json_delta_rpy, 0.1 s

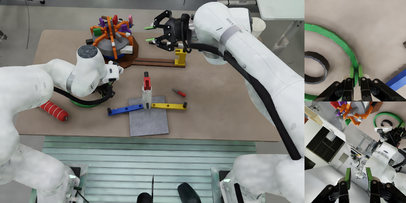R 449 14 355, 23 86 -46, -78 -12 -61, 31. L 362 220 18, 0 0 -100, -52 -85 0, 11. Camera -150 0 1036, 44 0 -90, 2 -100 1

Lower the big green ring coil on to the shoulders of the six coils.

{"left": {"position": {"x": -0.1, "y": 0.1, "z": 6.5}, "grip": 0.00}}
